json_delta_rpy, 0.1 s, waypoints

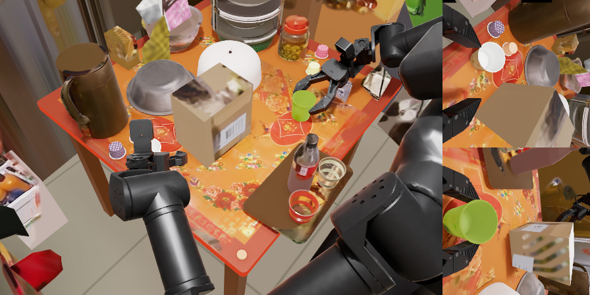R 406 -254 50, 22 84 -50, 97 -26 0, 72. L 568 211 107, 50 -52 -69, -73 -69 0, 93. Camera 37 586 921, 40 -48 -78, -76 -65 0

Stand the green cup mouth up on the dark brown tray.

{"right": {"position": {"x": 0.0, "y": -0.6, "z": -0.7}, "rotation": {"roll": -0.4, "pitch": 0.0, "yaw": -0.2}, "grip": 0.65}, "left": {"position": {"x": 14.8, "y": 10.8, "z": -3.4}, "rotation": {"roll": 0.1, "pitch": -0.1, "yaw": 0.2}, "grip": 0.91}}
